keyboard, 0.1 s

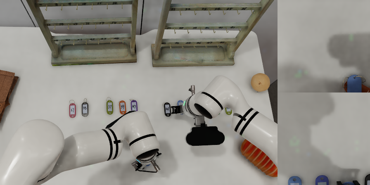R 181 843 261, -1 98 22, -100 1 -5, 21. L 64 850 94, 10 99 -6, 84 -5 54, 36. Camera 866, 4 93 36, 100 -4 0

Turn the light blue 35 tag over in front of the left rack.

R> a1 f1 x5 L> d1 f1 s1 x5
